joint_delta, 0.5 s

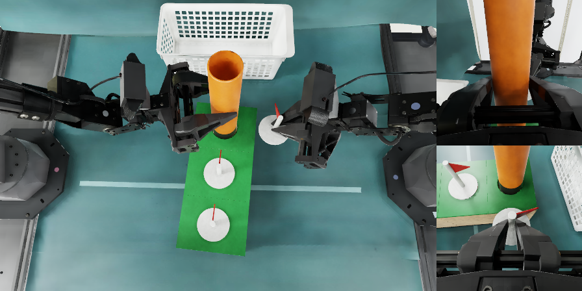R joints -10 -18 50 -2 11 2, 71 -99 150, 14 72 -68, 98 -18 1, 8. L joints 13 5 47 8 -57 -4, 90 -4 224, 12 -99 9, -99 -12 0, 46. Camera -129 4 690, 29 2 -96, 2 -100 -1

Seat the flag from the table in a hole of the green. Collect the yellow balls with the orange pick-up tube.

R500576426503499497492 L510336533532619465454
